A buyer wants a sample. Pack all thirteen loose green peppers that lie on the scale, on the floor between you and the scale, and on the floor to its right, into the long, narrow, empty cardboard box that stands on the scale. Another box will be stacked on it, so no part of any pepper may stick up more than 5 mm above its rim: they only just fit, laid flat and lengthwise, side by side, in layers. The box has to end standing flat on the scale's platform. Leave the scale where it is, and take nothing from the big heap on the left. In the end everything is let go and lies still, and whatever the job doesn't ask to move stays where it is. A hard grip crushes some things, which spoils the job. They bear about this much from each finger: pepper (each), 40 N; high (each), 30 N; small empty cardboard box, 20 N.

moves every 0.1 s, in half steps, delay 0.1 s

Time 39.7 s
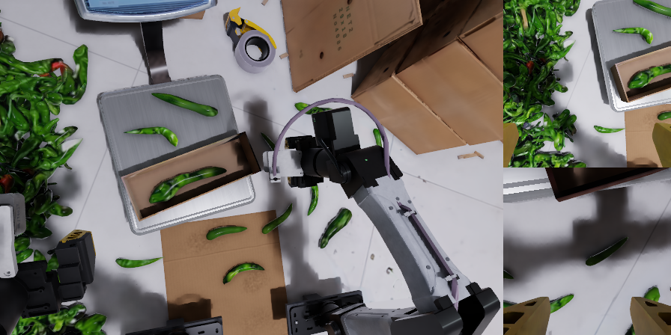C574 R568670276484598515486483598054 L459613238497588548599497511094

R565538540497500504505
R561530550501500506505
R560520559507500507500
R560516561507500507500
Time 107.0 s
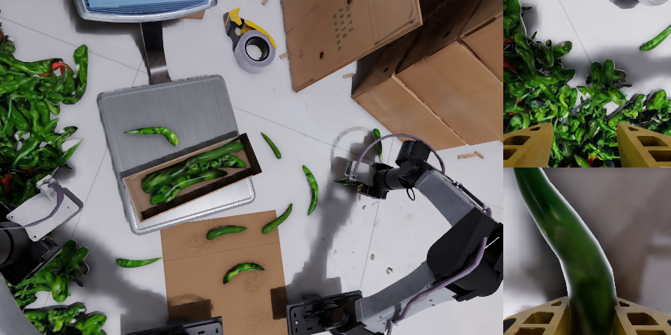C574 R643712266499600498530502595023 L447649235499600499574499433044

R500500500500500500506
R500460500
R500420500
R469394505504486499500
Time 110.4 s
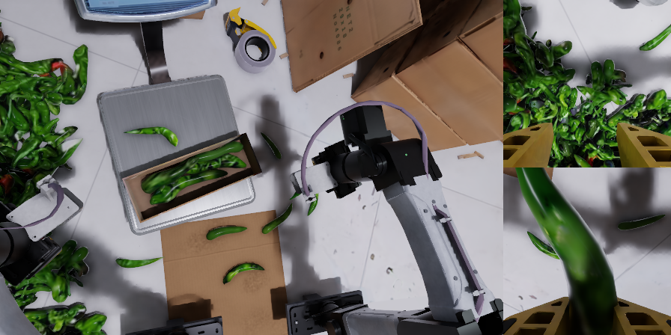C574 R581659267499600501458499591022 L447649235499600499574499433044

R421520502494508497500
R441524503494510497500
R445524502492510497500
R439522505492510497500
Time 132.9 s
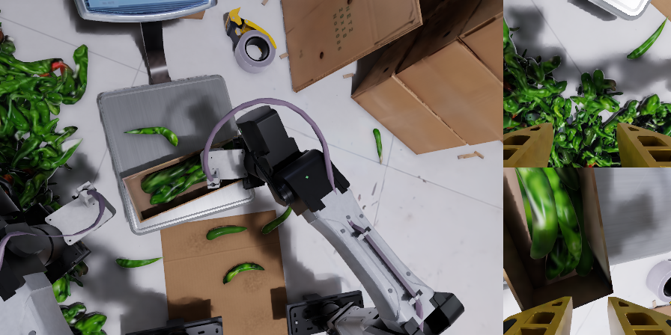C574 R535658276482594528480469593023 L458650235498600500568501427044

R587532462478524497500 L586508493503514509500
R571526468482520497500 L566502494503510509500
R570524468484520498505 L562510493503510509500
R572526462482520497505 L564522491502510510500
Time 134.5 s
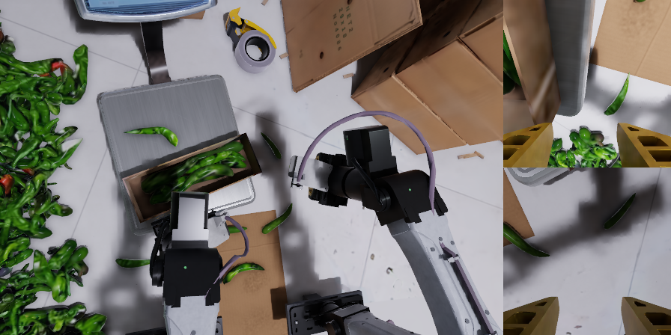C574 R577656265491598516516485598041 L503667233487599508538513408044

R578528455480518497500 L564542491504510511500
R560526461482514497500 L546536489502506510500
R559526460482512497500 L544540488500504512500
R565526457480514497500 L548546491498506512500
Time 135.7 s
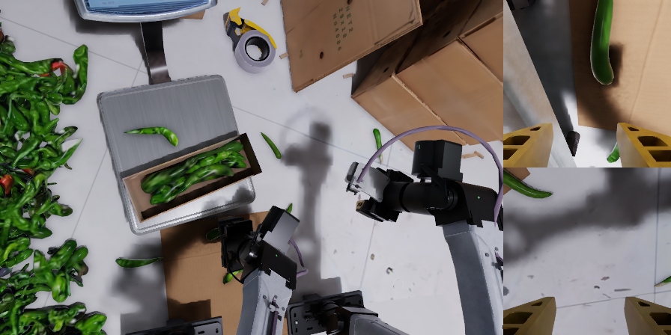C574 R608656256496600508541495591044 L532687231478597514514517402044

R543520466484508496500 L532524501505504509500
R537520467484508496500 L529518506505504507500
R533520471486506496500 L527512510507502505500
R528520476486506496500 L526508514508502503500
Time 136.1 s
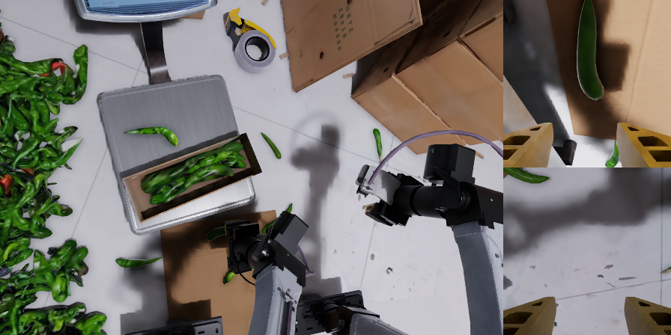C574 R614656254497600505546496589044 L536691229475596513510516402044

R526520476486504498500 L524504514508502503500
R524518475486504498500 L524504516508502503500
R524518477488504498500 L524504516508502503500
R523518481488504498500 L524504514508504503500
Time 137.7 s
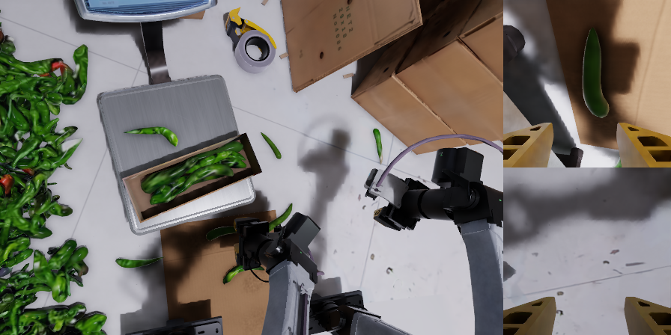C574 R620658251500600500549500587044 L542694230473595517507520402044

R499504496
R498504498
hold
hold
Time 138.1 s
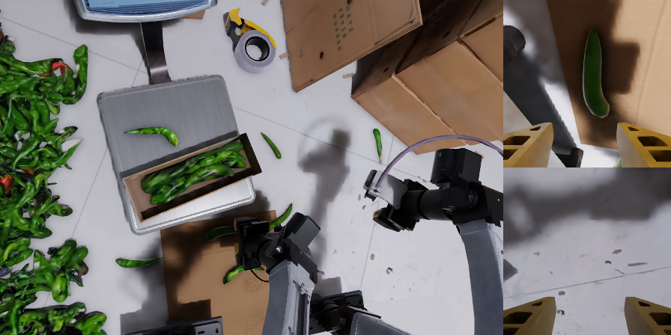C574 R620658250499600499549501587044 L542694230473595517507520402044

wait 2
L498518502
L497538504500502500500
L492552499
L481558491493502505500
L472560486491502507500
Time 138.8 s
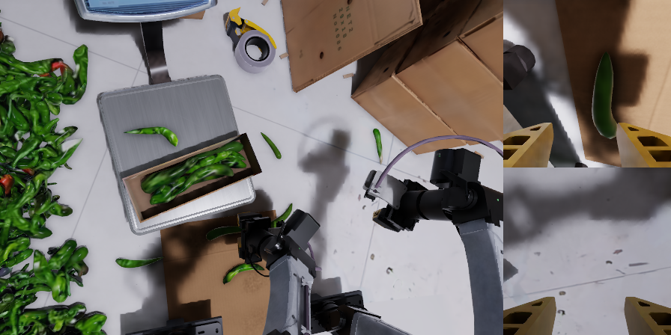C574 R620658250499600499549501587044 L545698234476595521507523403044

L470558481491502509500
L468554481491502509500
L468550483491502507500
L466540483493500507495
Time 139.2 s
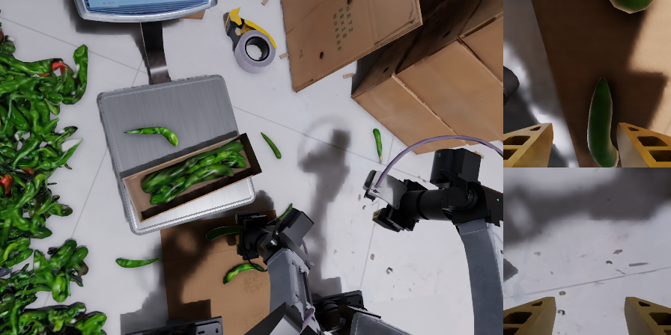C574 R620658250499600499549501587044 L545707234476595521506523403044

L466532483491500507495
L468520481491500507492
L470514483493500507492
L472510484493500507492
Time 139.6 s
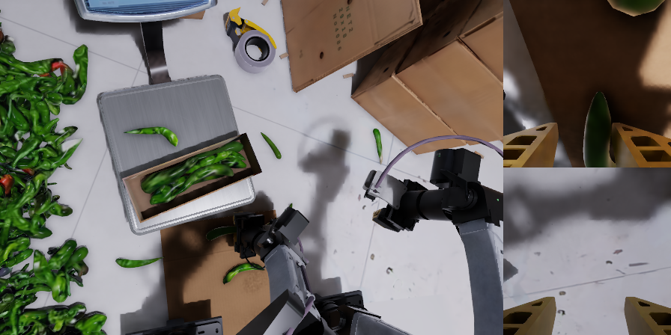C574 R620658250499600499549501587044 L545710234476595520506522403035

L472510484493500507492
L472510484493500505492
L472508484493500505492
L476508486495500505492
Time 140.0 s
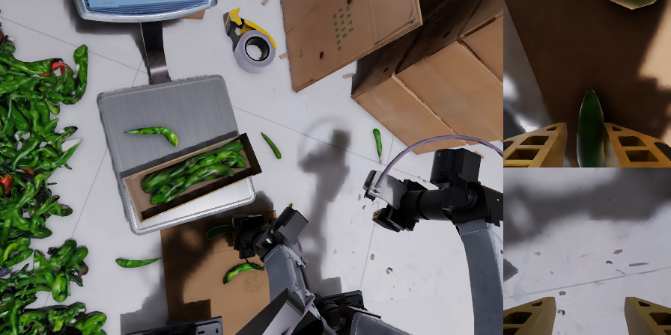C574 R620658250499600499549501587044 L543711234475595519506521403023

L487504492497502504492
L495502495498502502492
L495502495498500502493
L496500497500500500495
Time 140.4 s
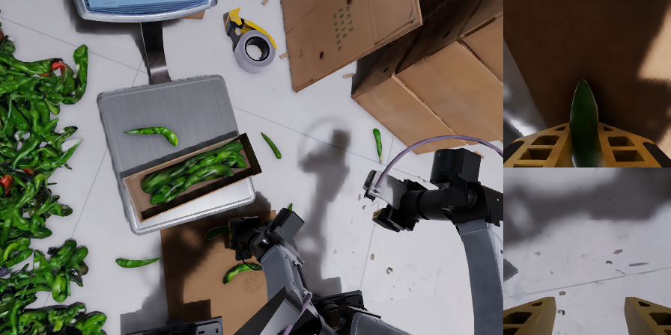C574 R620658250499600499549501587044 L541711233473595518505520402013

hold
hold
hold
L501474496
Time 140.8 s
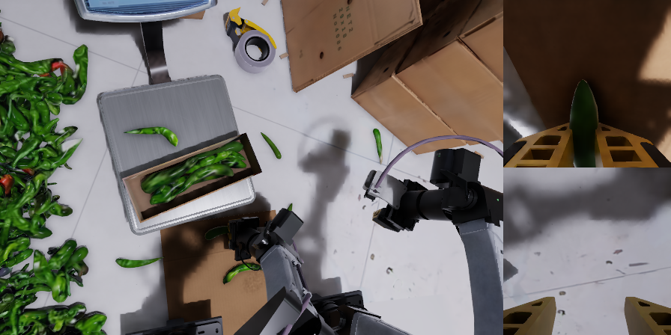C574 R620658250499600499549501587044 L541711232473595518505520402011

L503450492
L509416493
L522394501507500493500
L519382519508492485500
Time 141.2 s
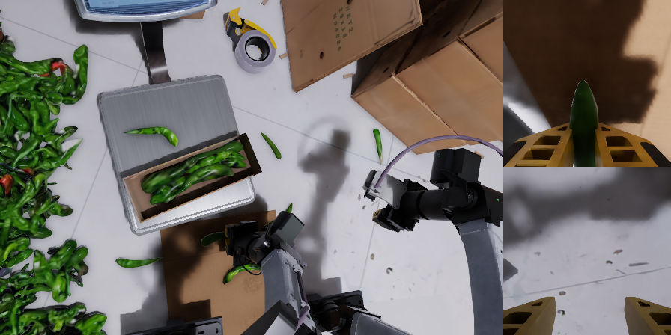C574 R620658250499600499549501587044 L538705228469594513504515401011

L517380537508482477500
L513378548506476471500
L507376550504472470500
L505378545502474470500
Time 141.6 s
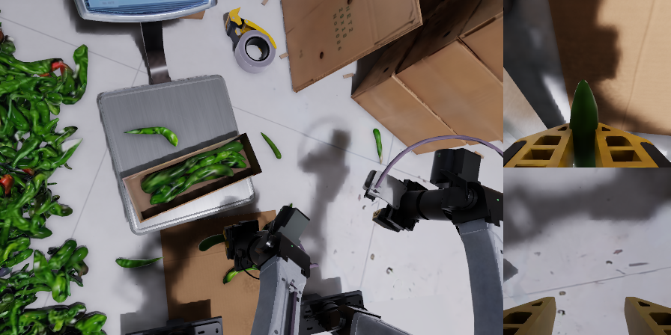C574 R620658250499600499549501587044 L534688230470595508514512402011

L508378544502476470500
L504376543502476470500
L504374541502476470500
L513408534506486475500
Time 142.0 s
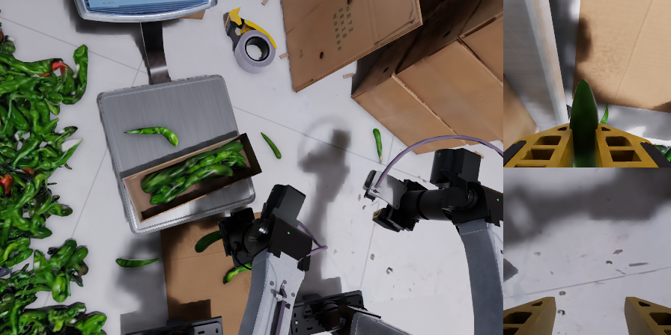C574 R620658250499600499549501587044 L529671234477597498530505405011

L522444528511494479500
L524468514508500485500
L521472511508500487500
L519472511508500487500
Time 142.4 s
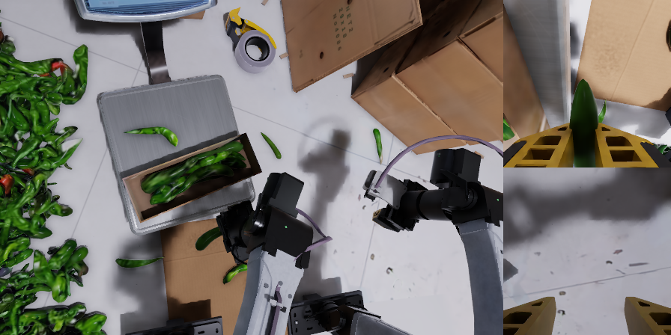C574 R620658250499600499549501587044 L529665236482598497535504406011

L518472513508500489500
L515474510507500491500
L511482508507500493500
L506492503
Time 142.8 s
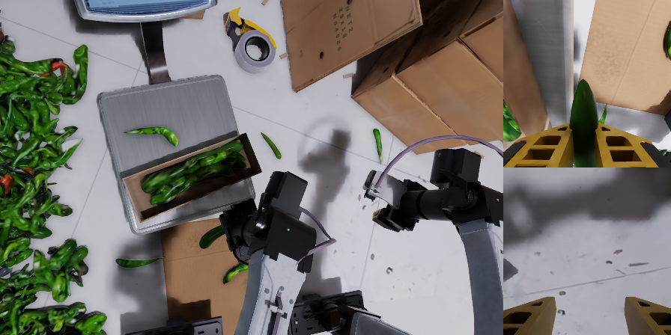C574 R620658250499600499549501587044 L531662237486599500535505407011

L504498501
L502500502
hold
L477498519496500497500
L453494533491500493500
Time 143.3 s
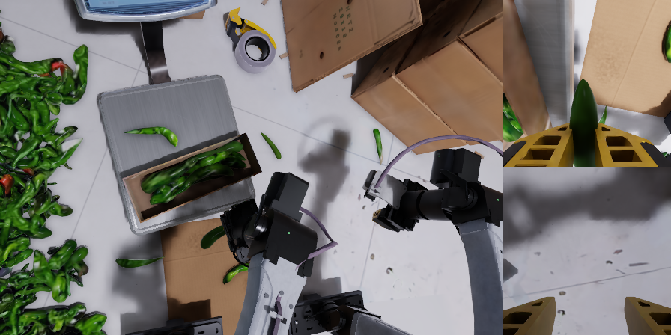C574 R620658250499600499549501587044 L531661238487599501535505407011

L432496547487500490500
L453508531485504494500
L457514528483506493500
L453512531481506491500
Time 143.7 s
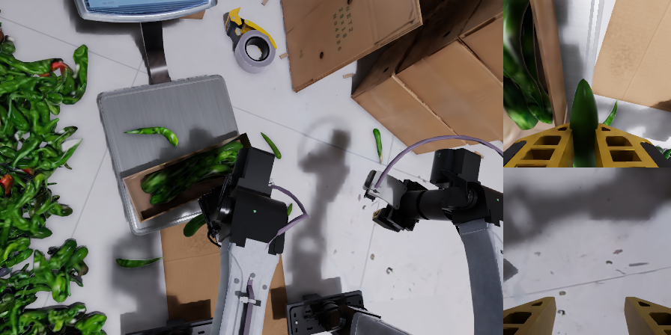C574 R620658250499600499549501587044 L522658245492600498539501408011

L437508543481504489500
L455512530485506492500
L457520530485506490500
L453524533486506488500
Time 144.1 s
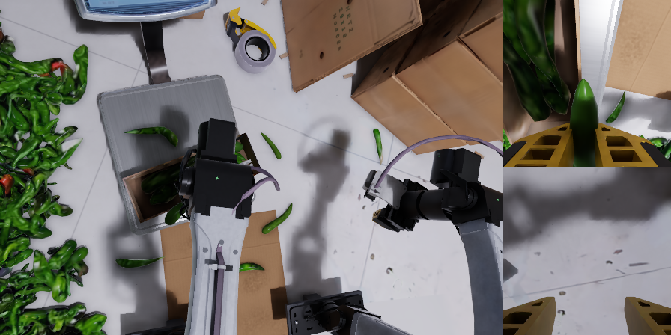C574 R620659250499600499549501587044 L513657251496600492540494408011

L443528542486504486500
L460554526485504490500
L484576512483506493500
L500584500484506496500
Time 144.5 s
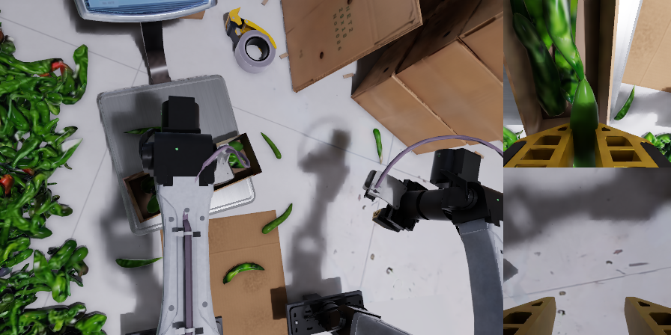C574 R620659250499600499549501587044 L504660257501599488540489409011

L503586490484504496500
L503580480484502498500
L502574476484502498500
L502568476484500498500
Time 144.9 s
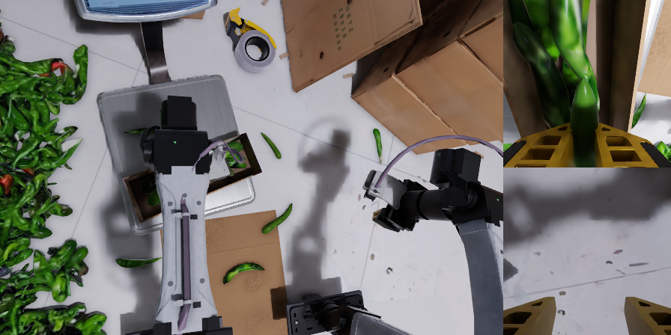C574 R620659250499600499549501587044 L504667259502599488538489408011

L502562476484500498500
L502558476484500498500
L502554476484500498500
L502548476484500498508
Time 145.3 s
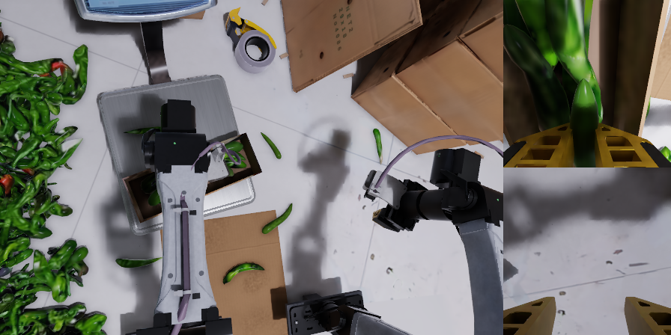C574 R620659250499600499549501587044 L504671259502599488538489408011

L502544476484500498508
L502540476484500498505
L502540476484500498500
L502540476486500498500
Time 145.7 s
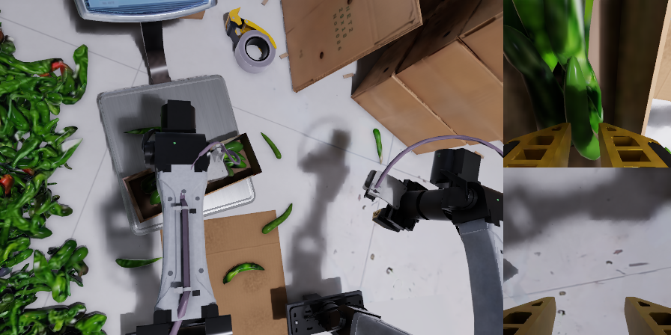C574 R620659250499600499549501587044 L504672259502599488538488408018

L502540476486500498500
L500510484488500498500
L501474496492500499500
L499428506500500500500
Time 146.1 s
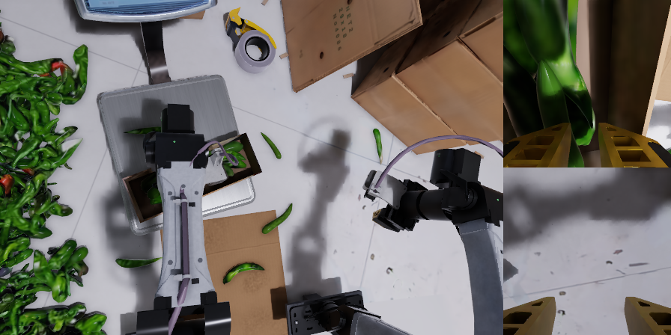C574 R620659250499600499549501587044 L505676256503598481538481409018

L499396522512500500500
L499418522514500500500
L499446520514500500500
L498464514512500502500
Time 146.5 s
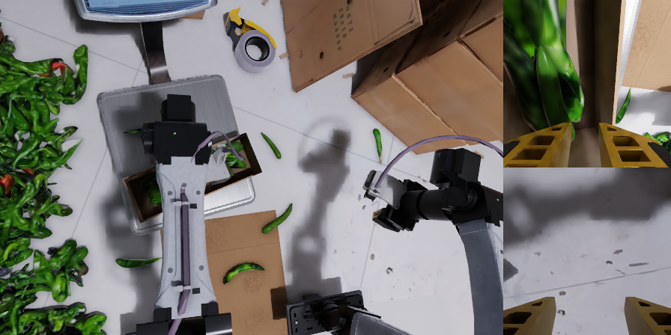C574 R620659250499600499549501587044 L505667256503598478537479410018

L498468512512500502500
L498468512512500502500
L498468512512500502500
L499470510510500501500
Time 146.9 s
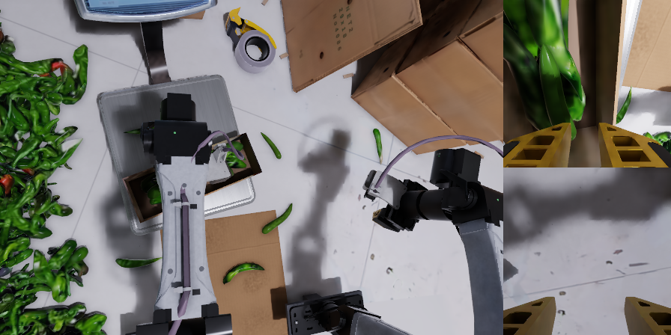C574 R620659250499600499549501587044 L505666257503598479537480409018

L497476506508500501500
L497488504
hold
hold
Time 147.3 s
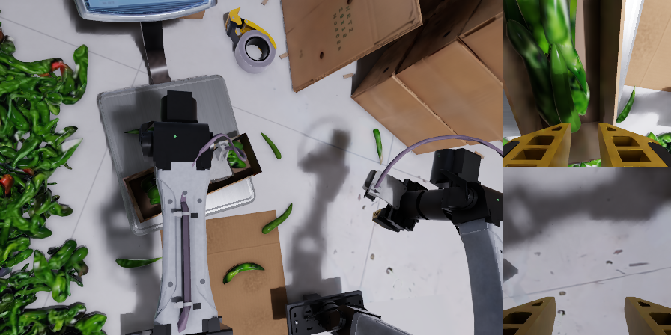C574 R620659250499600499549501587044 L505662258503599484537484409018

hold
L488502528504508501513
L477504557510514501513
L472512569510518501506
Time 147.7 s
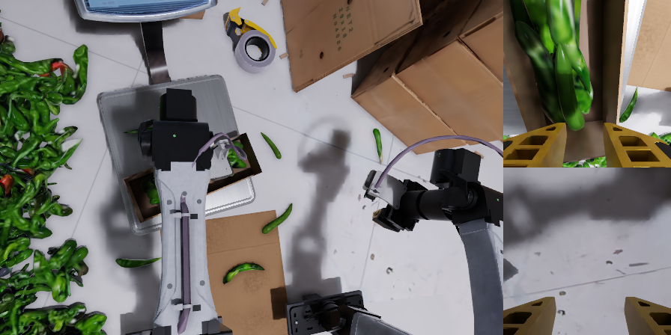C574 R620659250499600499549501587044 L504660260503599487536487408028

L470536568504522503512
L469550570502524502512
L470548568502524502506
L469550570503526505508
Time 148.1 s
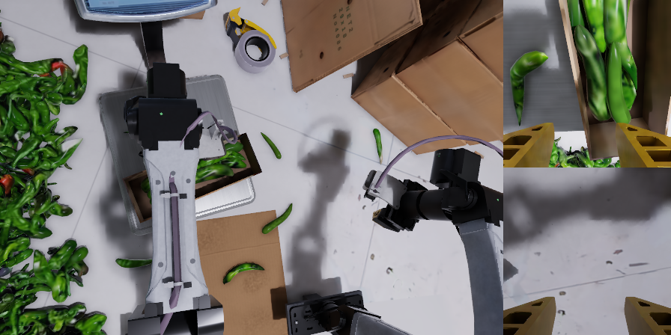C574 R620659250499600499549501587044 L500660272502600495528495404042

L469550570505526505508
L472552567503524505500
L479548543499518504500
L483548536497514504500
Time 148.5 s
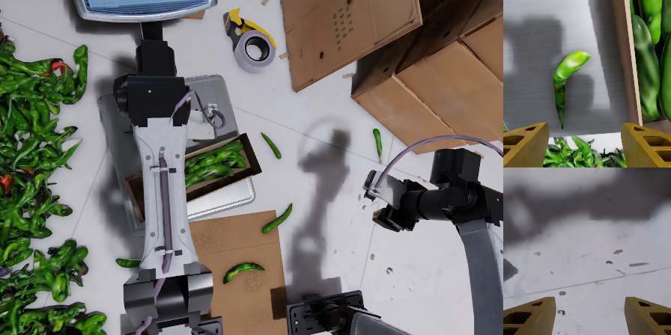C574 R620659250499600499549501587044 L495663284500600502517501401050

L485544532497514504500
L485546532497512504500
L484548526495510503500
L487548520495508503500
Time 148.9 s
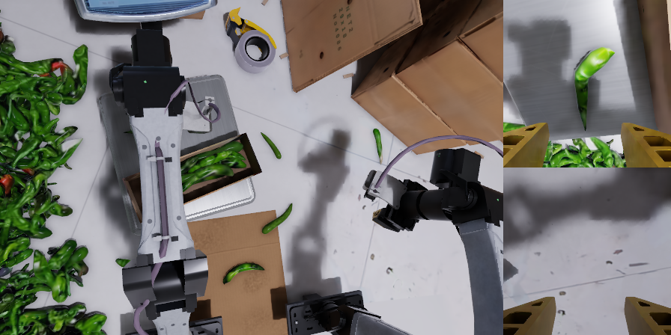C574 R620659250499600499549501587044 L493664290500600506510506401050

L487546516493508503500
L490544515493506503500
L490544515493506503500
L490546513493506503500
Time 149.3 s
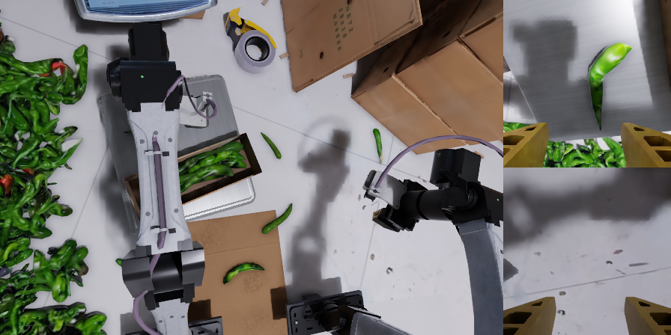C574 R620659250499600499549501587044 L492665294499600508507509401050

L491546509491504503500
L491544503492502501500
L494544499490502501500
L497542495490502501500
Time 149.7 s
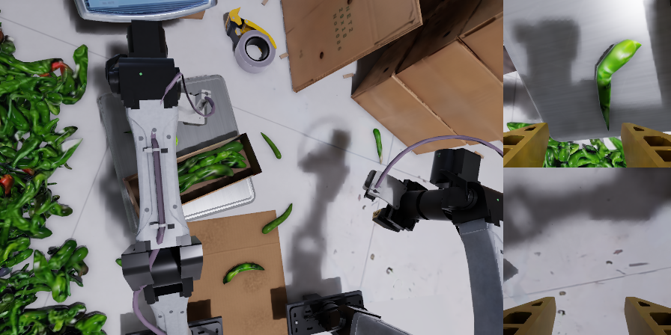C574 R620659250499600499549501587044 L491666295498600510505510401050

L498542498490502501500
L499542496490500501500
L498538498492500501500
L498522498
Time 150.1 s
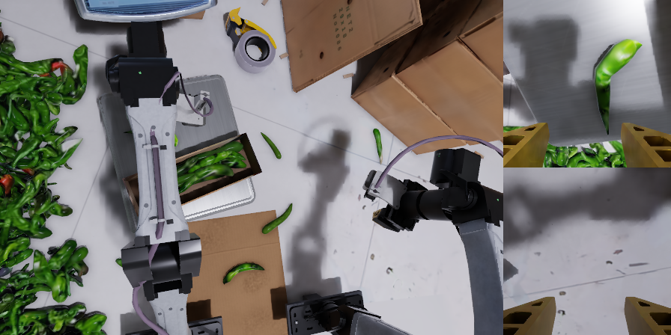C574 R620659250499600499549501587044 L491669295499600507504507400050

L499510496
L501506496
L500506498
L501506496
L501506496
L501504496
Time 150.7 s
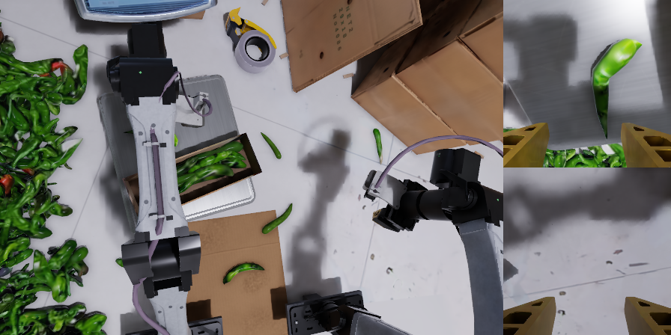C574 R620659250499600499549501587045 L491671295498600505504505400050

L500500500
hold
hold
L500524498496500499500
L499548494490500499500
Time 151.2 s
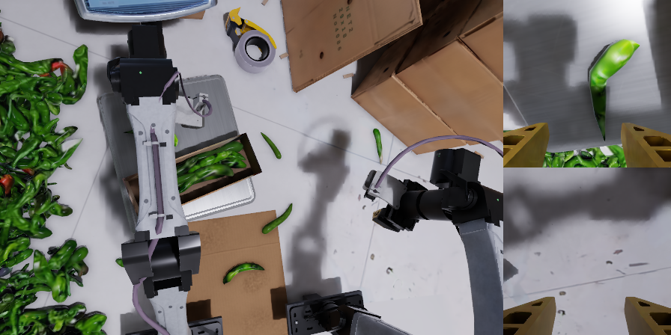C574 R620659250499600499549501587045 L491672295498600505504505400050

L502572488488500498500
L502586486488500498500
L502574484490500499500
L504554486494500499500
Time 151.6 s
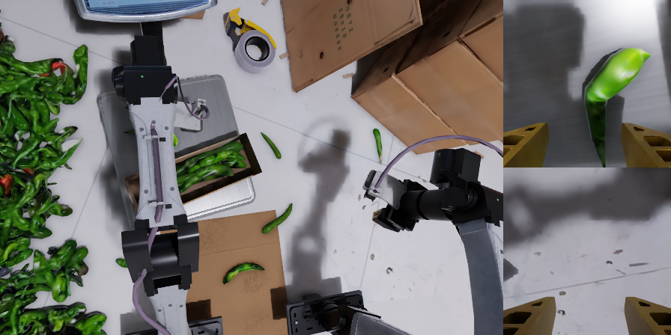C574 R620659250499600499549501587045 L491682294499600501504501400050

L503534490496500499495
L503520492498500500495
L502506498500500500492
L502500498500500500492
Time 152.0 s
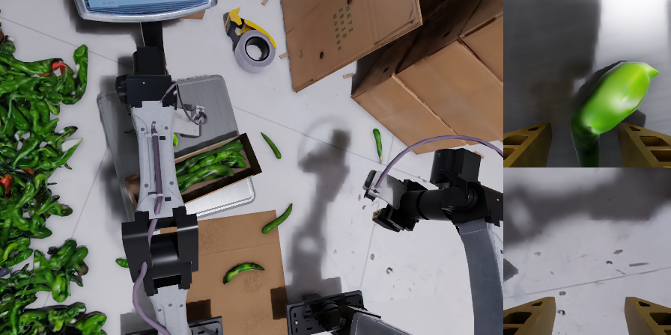C574 R620659250499600499549501587045 L491689292499600499504499400044

L503500496500500500492
L503498494498500500492
L503498492498500500492
L503498492498500500492
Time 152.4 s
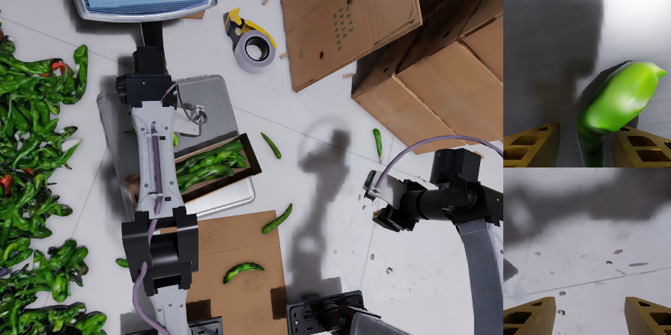C574 R620659250499600499549501587045 L491689293499600500504500400032

L503498492498500500492
L503498492498500500492
L503500496498500500492
L503498496498500500492
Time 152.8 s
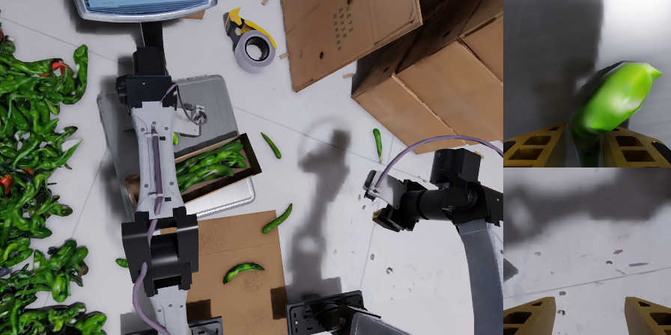C574 R620659250499600499549501587045 L491689293499600500504500400020

L503498496498500500492
L502498498498500500493
L502498498500500500495
hold
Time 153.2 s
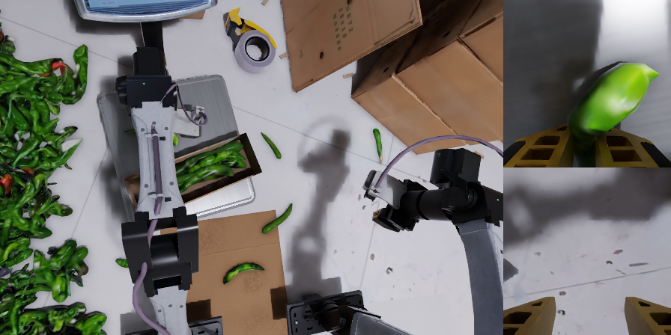C574 R620659250499600499549501587045 L491689292499600499504499400012

L501498504
hold
L499474510
L498450516
L494416529512500502500
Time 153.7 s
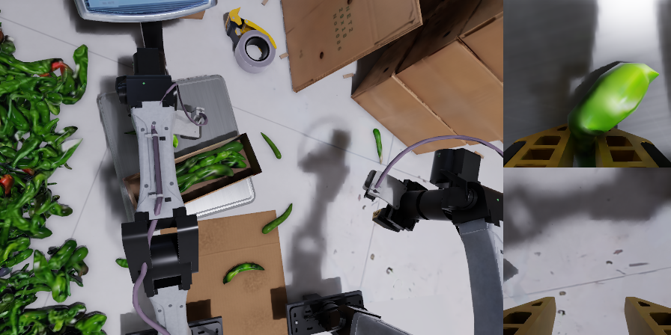C574 R620659250499600499549501587045 L491687291499600496504496400012

L492402541524500504500
L507406519520486503500
L523404497516470500500
L532390487518456501500
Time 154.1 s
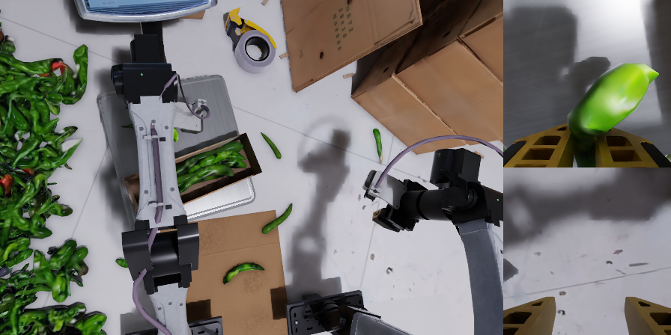C574 R620659250499600499549501587045 L491678292499600498507499400012

L543376480518450499500
L536402487516464498500
L521438497512476500500
L508468499508486499500
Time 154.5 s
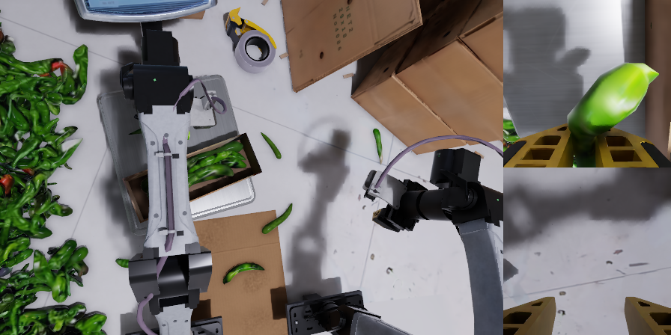C574 R620659250499600499549501587045 L496665290498600504525504403012

L504478501506492499500
L504476501506494499500
L503470505508496499500
L503470505508498499500
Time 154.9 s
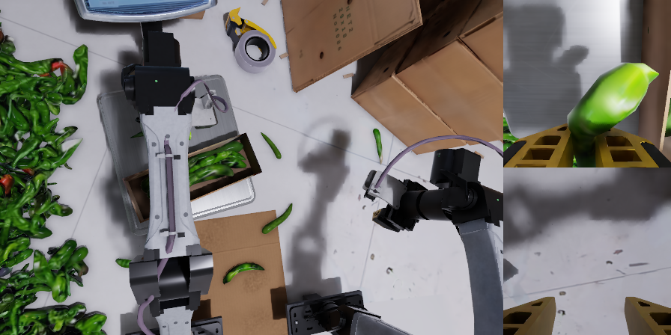C574 R620659250499600499549501587045 L496666289498600503529503404012

L503474507508500499500
L503480507506500501500
L503490505
L503496505
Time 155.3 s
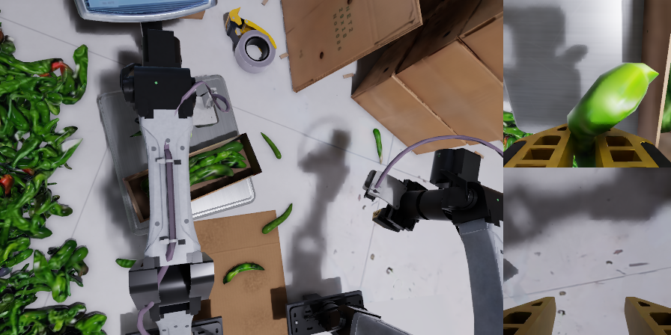C574 R620659250499600499549501587045 L496663289498600505530506405012

L503496507
L501496504
L499496504
hold
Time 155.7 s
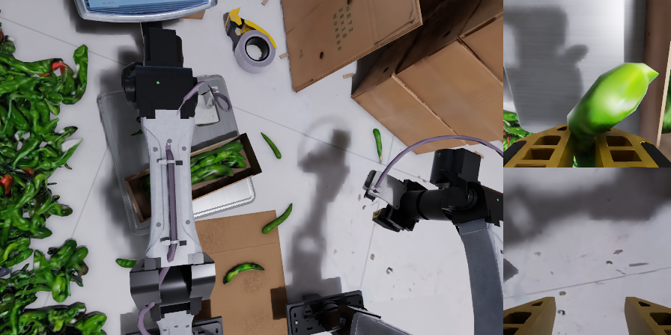C574 R620659250499600499549501587045 L497662290498600507530507405012

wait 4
L500504500
L500504500
L500504500
L521506479498496498500
L544506460496490497500
L559506444494486497500
L566500439496484497495
